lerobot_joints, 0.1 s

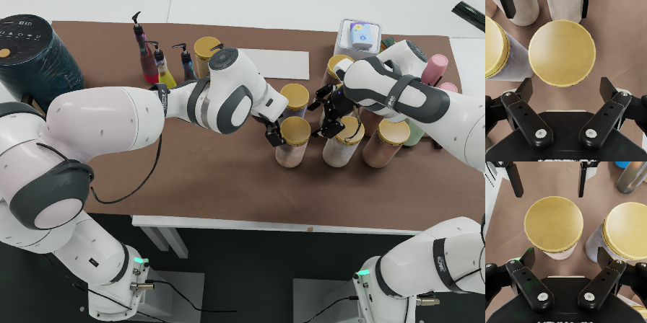R joints 27 -20 -8 -146 39 130 -99, 387 -158 173, -4 55 -84, 100 9 1, 88. L joints -40 -4 -14 -131 -29 147 55, 355 -72 177, 5 -45 -89, -100 -9 0, 87. Camera -196 18 1077, 44 2 -90, 5 -100 0
{"right_j1.pos": 27.1, "right_j2.pos": -20.1, "right_j3.pos": -8.0, "right_j4.pos": -146.3, "right_j5.pos": 39.0, "right_j6.pos": 129.9, "right_j7.pos": -99.1, "right_grip.pos": 100, "left_j1.pos": -40.1, "left_j2.pos": -4.5, "left_j3.pos": -14.2, "left_j4.pos": -130.9, "left_j5.pos": -28.8, "left_j6.pos": 146.7, "left_j7.pos": 55.4, "left_grip.pos": 99}

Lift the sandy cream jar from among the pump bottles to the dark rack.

{"right_j1.pos": 25.9, "right_j2.pos": -25.2, "right_j3.pos": -7.8, "right_j4.pos": -146.9, "right_j5.pos": 36.3, "right_j6.pos": 126.0, "right_j7.pos": -95.8, "right_grip.pos": 100, "left_j1.pos": -39.1, "left_j2.pos": -5.2, "left_j3.pos": -13.5, "left_j4.pos": -128.1, "left_j5.pos": -27.2, "left_j6.pos": 142.4, "left_j7.pos": 54.6, "left_grip.pos": 100}
